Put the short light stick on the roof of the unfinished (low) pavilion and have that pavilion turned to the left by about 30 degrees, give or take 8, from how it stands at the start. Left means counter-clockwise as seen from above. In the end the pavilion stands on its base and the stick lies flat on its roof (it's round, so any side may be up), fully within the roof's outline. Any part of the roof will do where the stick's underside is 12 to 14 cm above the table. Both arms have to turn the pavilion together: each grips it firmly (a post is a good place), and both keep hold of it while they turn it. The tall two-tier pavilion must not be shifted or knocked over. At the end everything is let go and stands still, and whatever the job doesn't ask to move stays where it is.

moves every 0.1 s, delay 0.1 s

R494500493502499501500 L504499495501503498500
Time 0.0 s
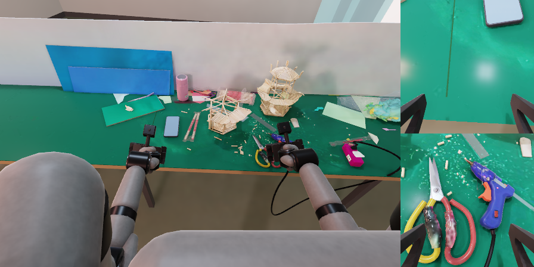C546 R586663384510566574598480504089e578609266 L451666382489567573598518498089e459610265

R488500487503497502500 L510498490503507496500
R481503477505495504491 L515499483504511493490
R479505471506494505491 L517502479503512492490
R478507472504494505500 L515502481503511494494
R478507472504495505494 L514500482504511494493
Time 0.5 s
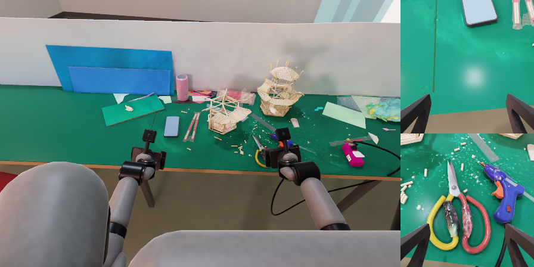C546 R579663377502560580599485508080e578612256 L456665376505563577598510486079e454611257

R476502473506494505494 L516498482504512493494
R477501476505494504500 L514499483503510493500
R477506472504494504493 L514499482503510493493
R476503472506494505493 L516497481504512493493
R476503474505494505500 L514498482504511494500
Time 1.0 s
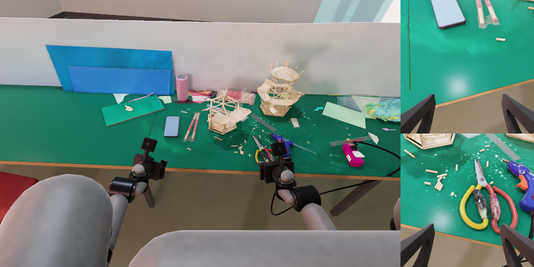C546 R568662365491551586599492515068e577614241 L463664368526556579595501468068e449611246

R476505472504494505494 L514500481503511494493
R475502472506493506494 L517498481504512492493
R476502474505494505500 L515497483504511493500
R476505473504494505493 L514499482503510494494
R474501473506494505493 L515497481504512493494
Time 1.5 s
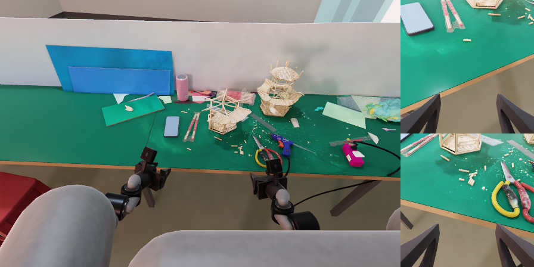C546 R556663353478540589597500524059e576614229 L469663359546547576587494451057e446610239

R477501474506494504500 L514497483504511493500
R476503473505494505493 L513498482504511494493
R475502472506493505493 L515499480504511493493
R476503474505494504500 L513500481503510494500
R479508474503494503494 L512501483502509494493
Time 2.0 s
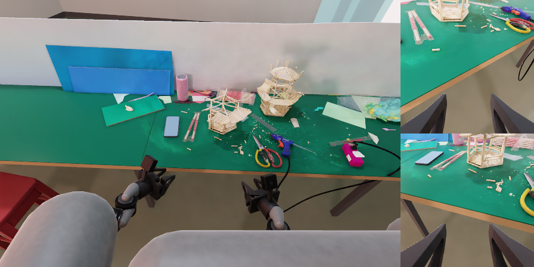C546 R545661342467526591594507533046e575612221 L477661350564534568575490435046e444608234

R482505478503495503494e509495495 L511499486502509494493
R484504481503495502500e512495499 L510499487502508495500
R488505484502496501500 L508500489502506496500
R492502489503498501500 L507500491501505497500
R495502492 L504501494500503498500
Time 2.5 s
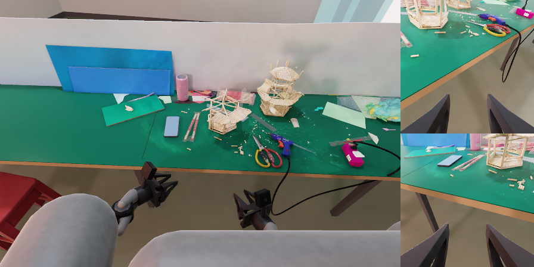C546 R537662333459518589591509540039e577611218 L480660344574526561566488426039e444608233

R494504491500498501500e511497504 L505499495501503498500
R493503491e514496506 L506500494501504498500
R495503493501498500500 L506501493501504497500
R497501495 L507500494501504497500
R496502494501498500500 L507499495501504497500
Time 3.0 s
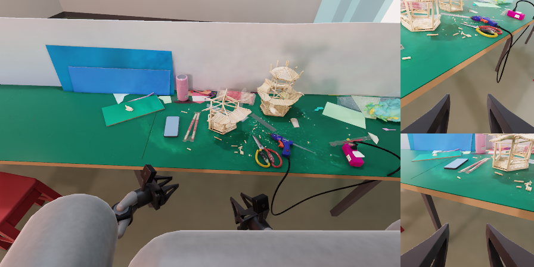C546 R533662330457515589590510542039e579610219 L481660342578523558562488422039e444608233

R494501493501498501500e509498505 L507499495501503498500
R496503494e509498505 L504500497
R500503497 L503499499
R503501500 L504499499
R503501499 L504499499
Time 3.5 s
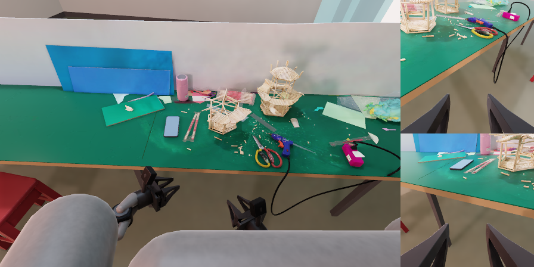C546 R530662328454514588589511544039e581609220 L482660341579522557560488421039e444608233

R502501499 L503500499
R502501499
R502501500
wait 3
B505502497
B509504494
B513506492
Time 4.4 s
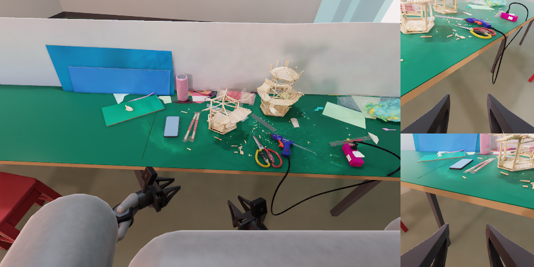C546 R531663328454514588589511544039e581609220 L483660340580521556559487420039e444608234

B516508492
B518509491
B518509491
B518509491
B518509492
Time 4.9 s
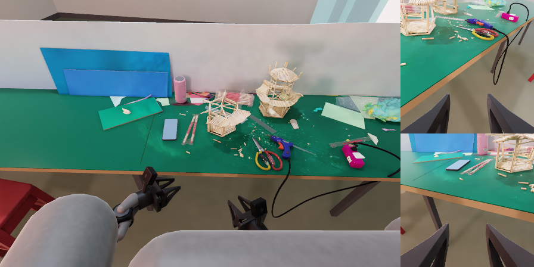C546 R526656329455514588589511544039e575603221 L478654342581521555558487420039e438602235

B518508492
B518508492
B518508491
B517509491
B517509491
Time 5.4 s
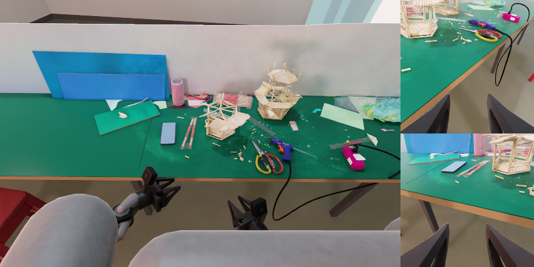C546 R532661325454514588589511545039e583607217 L484658337580521556559487420039e445606230

B517509491
B518509491
B518509491
B518509492
B518509492
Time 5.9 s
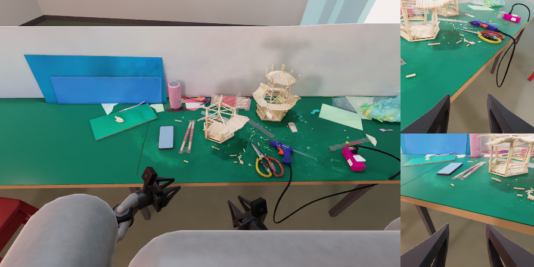C546 R527657328455514588589511544039e577603220 L479654341580521556559487420039e439602234

B518509492
B518509491
B518509491
B517509491
B517508491
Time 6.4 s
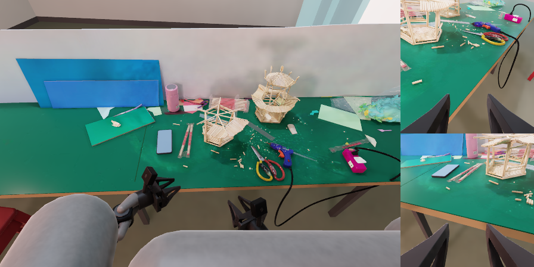C546 R530658328454514588589511545039e580604221 L482655341580521556559487420039e443603234

B517508492
B518508492
B518509491
B518509491
B518509491
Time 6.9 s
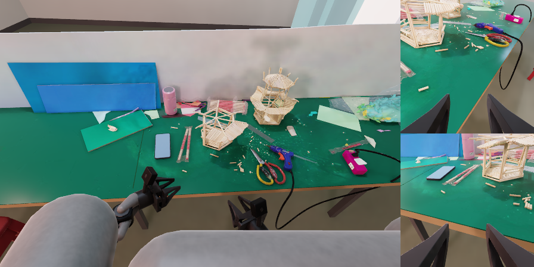C546 R527655323455514588589511544039e577601215 L479652336580521556559487420039e439600229

B518509492
B517509492
B517509491
B517509491
B517509491
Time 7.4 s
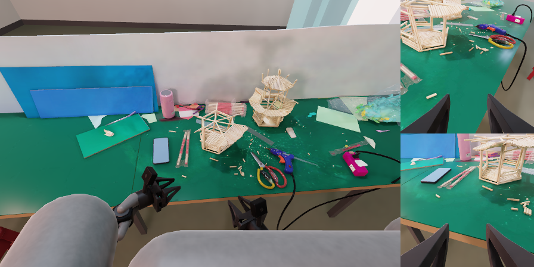C546 R528659327455514588589511544039e578605219 L480656340580521556559487420039e441604232

B518509492
B518509492
B518509491
B518509491
B518509491
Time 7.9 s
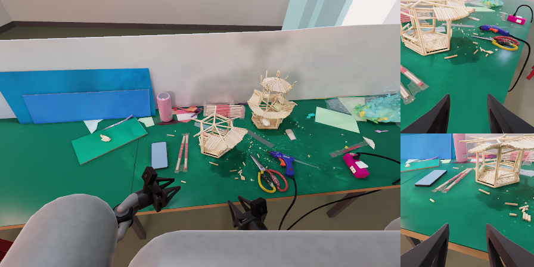C545 R530658329455514588589511544039e580604221 L483655342581521555558487420039e442603235

B517509491
B517509492
B517509492
B518509492
B518509491
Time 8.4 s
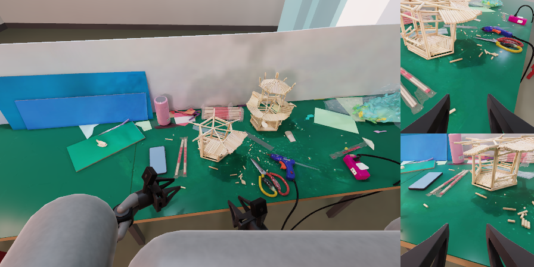C546 R530660327454514588589511545039e580606219 L482657340580521556559487420039e443605232

B518509491
B518509491
B517509491
B517509491
B517509491
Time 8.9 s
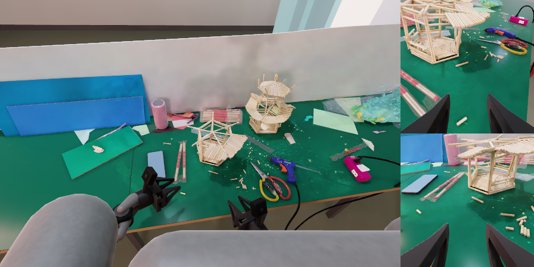C546 R529658329455514588589511544039e579604221 L481655342580521556559487420039e441603235

B518509492
B518509492
B518509492
B518509491
B517509491
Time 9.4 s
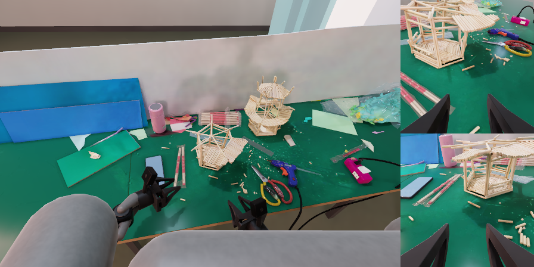C546 R531657329455514588589511544039e580604221 L483655342580521556559487420039e443603235

B517509491
B517509491
B517509491
B518509492
B518509492
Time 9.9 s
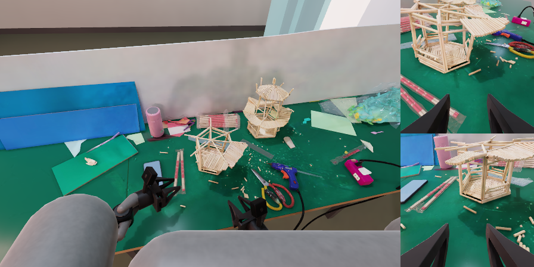C546 R526657326454514588589511545039e576604218 L478655339580521556559487420039e439602231

B518509491
B518509491
B517509491
B517509492
B517509492
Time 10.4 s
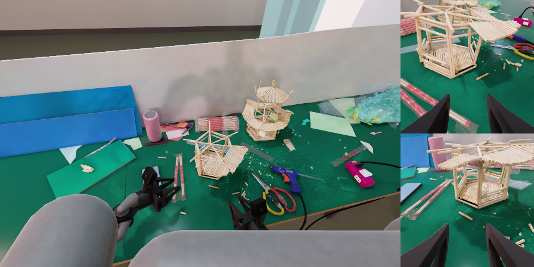C545 R528657330454514588589511545039e578604223 L480655343580521556559487420039e441602236

B518509491
B518509491
B518509491
B517509491
B517509492
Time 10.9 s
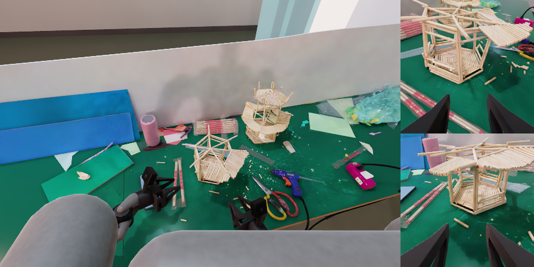C546 R530658328454514588589511544039e581604220 L483655340580521556559487420039e443603233

B517509492
B517509491
B513507494
B509505496
B505503498
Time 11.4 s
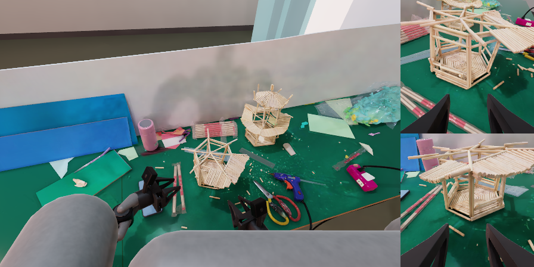C546 R530658326454514588589511545039e580604218 L482655338580521556559487421039e443603231

hold
hold
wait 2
R495503511 L513504506
R491507523 L525508513
R492503522 L522507512
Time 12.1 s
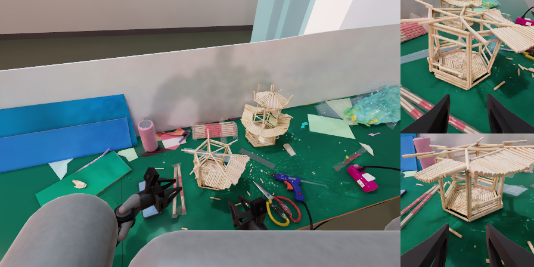C546 R530660328455515588589510544039e579605220 L485657338580522555559486420039e444604232

R488501522 L518503517500498500500
R487506521 L519507518
R488506517 L520506513
R489500518 L516504512
R488502517 L512505513
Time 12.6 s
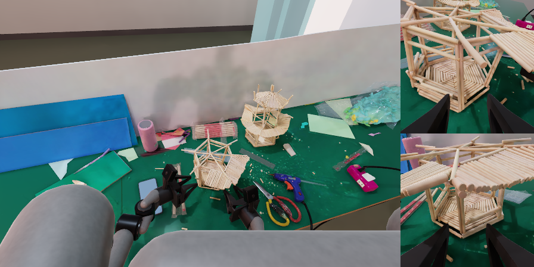C546 R527661339456514589590510543039e574609228 L497660344581520555558485420039e450607238

R487503515 L512504514
R489500513 L512502511
R490500510 L507502510
R491501508 L505502508
R492502506 L506501507
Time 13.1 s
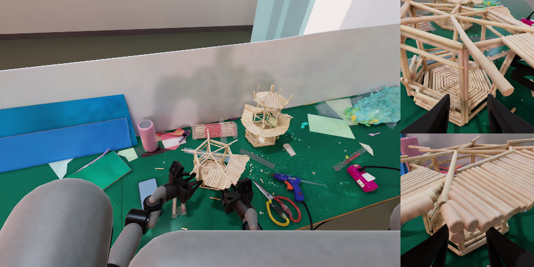C546 R524662345456514589590510543039e570610234 L501662348580521556559485421039e454608243

R492501506 L506502506
R492501506 L506502506
R492500507 L505502506
R493500504 L503501505
R494500501 L500500503
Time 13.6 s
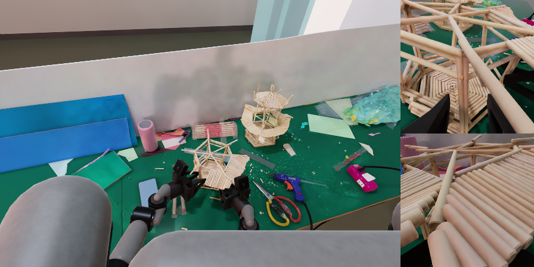C546 R522663348456514589590511543039e568611237 L504663350580521556559485421039e456609245

R495501499 L499501502
R496501499
R496501499
R496500499
R497500499
R498500500
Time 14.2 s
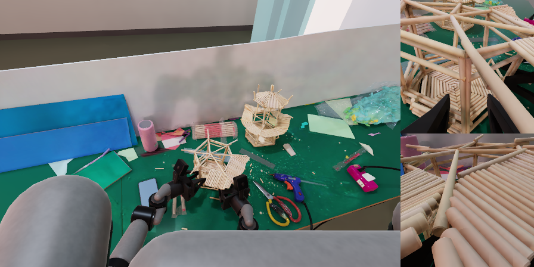C546 R521663348456514588590511543039e568611237 L504663351580522556560485421039e456609246

hold
hold
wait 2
R500500500501500500461 L500499500500500500461
R500500500501500500461 L500499500500500500461
R500499500500501500476 L500500500500500500476
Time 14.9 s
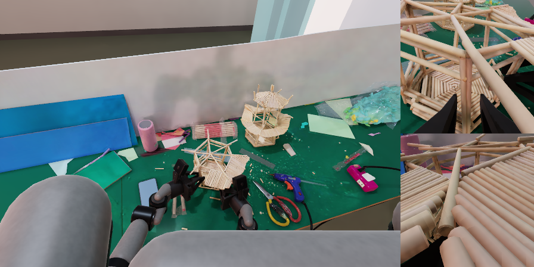C546 R521664348455514588589510544017e568611238 L504663351580522556560486421016e456609246

R501499501500501500492 L500500500500500500492
R501500500500500500492 L500499500500500500492
R500499500500500501492 L500499500500500500492
R502499501500498501492 L501500499500497500492
R503500501500496500492 L502501497500495500492
R504500501500491500492 L503499498500490500492
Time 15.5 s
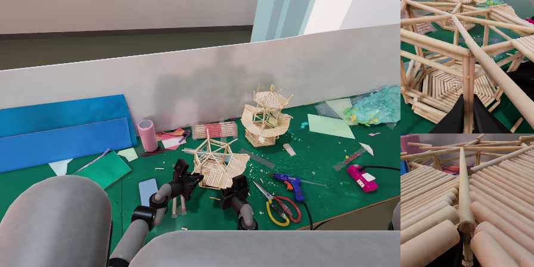C546 R521663349454514588589510545009e568611238 L504663351579521558561486422009e456609245

R507500501500487500492 L505500496500487499492
R508501502500483500492 L507501494500483499492
R508500503500481500492 L507500494500482500492
R508499504500482500492 L508499495500482500492
R507498505500485500492 L508500495499485499492
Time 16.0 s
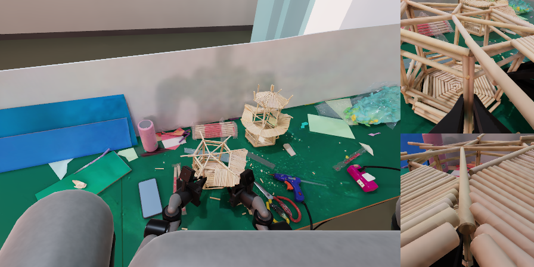C546 R524664350433514573574510566009e575609244 L507663349561521576579487440009e463611235

R506498504500488500492 L506501496499489499492
R505498504500489500492 L505500498500489500492
R505498504501488501492 L506499498500488500492
R503498502501490501492 L504500498500490500492
R502498502500493500492 L502500499500493500492
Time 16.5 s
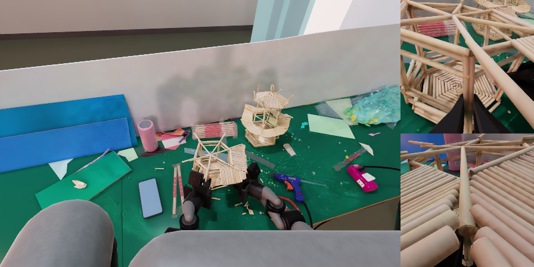C546 R527664352419514557559510580009e579606253 L511663348545521587589487457009e471612230

R501498503500495500492 L502500499500495500492
R500499501500496501492 L500499501500496500492
hold
hold
hold
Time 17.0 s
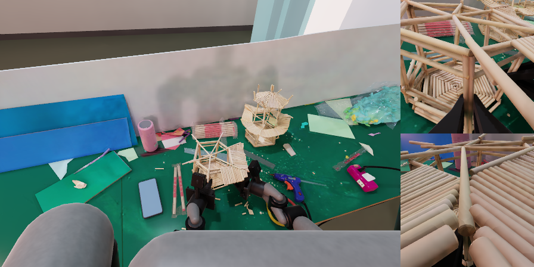C546 R527664353416515552554510584009e580605257 L511663347539521590592486463009e474612229

hold
hold
hold
hold
hold
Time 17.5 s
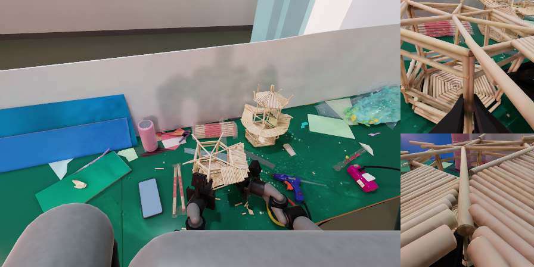C546 R527664353416514552553510584009e580605257 L512663347539521590592486463009e474612229

hold
R500499500500500500525 L500500500500500500524
R500499500500500500525 L500500500500500500524
R500501500500501500520 L500500500500500500519
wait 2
R501502499
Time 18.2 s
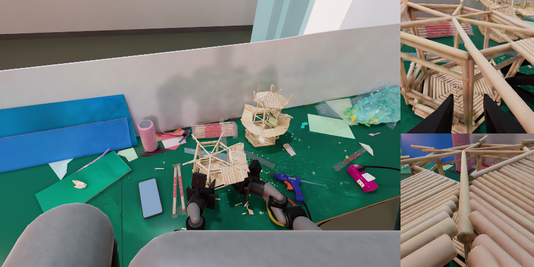C546 R527663353415513552553510584032e580605256 L512663347539521590592486463031e474612229

R501502499
R508500495 L496498492
R516499491 L493497484
R526497485 L490497476499501501500
R531496480 L488500471498502501500
R533495480 L487499472498503501500
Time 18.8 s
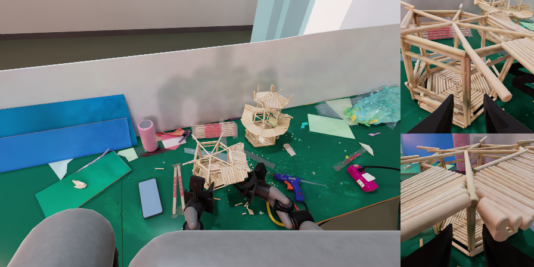C546 R532662349416513552554511584032e584605252 L509660342539520590592487462031e471611224

R533494481 L490503477497507504500e470492487
R532491480 L493505481497512506500e463491496
R524492484 L494505486498511506500
R516495490 L495500491498513506500
R508495494 L494503491497516508500
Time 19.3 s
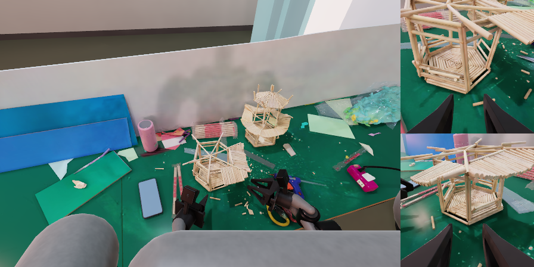C546 R546659341416514553554511583032e593601244 L505662332549527583587492451031e458607218

R504495497 L490505490497518510500
R505498499 L491505490497518510500e462487513
R502499499 L493504489497518510500e463485515
R502498500 L492504489496518510500
R502498500 L494504488496519510500
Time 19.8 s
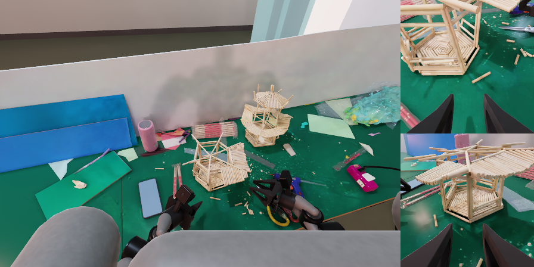C546 R547658339416514552554511584032e595600243 L500664327564540565570503429031e443601223

R502498500 L492505488496518510500
R501498501 L491505489497518510500
R500499500 L491505489497519510500
L490505489497518511500
L490505488496518511500
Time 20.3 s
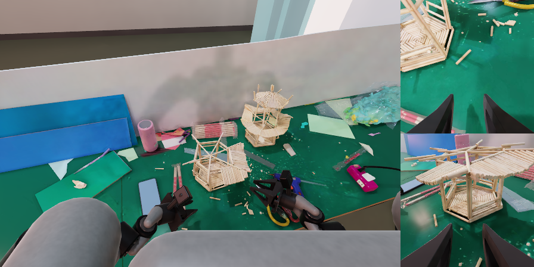C546 R547658339416514552554511584032e595600243 L496666322573554541545507411031e432595230

L491505487496518511500
L491505488497518510500
L490505489497518510500
L490505489496518510500
L489505489497518510500
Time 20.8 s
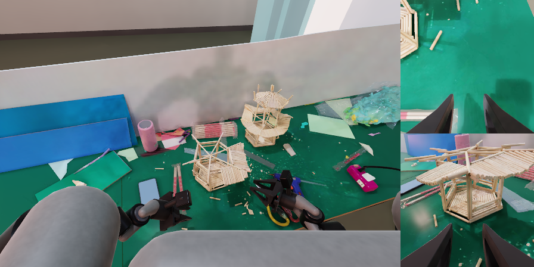C546 R547658339416514552554511584032e595600243 L493668316571569515514507401031e425589237

L490504491498516509500
L492503493498511507500
L493502493498509506500
L493503492497509506500
L493503492497510506500
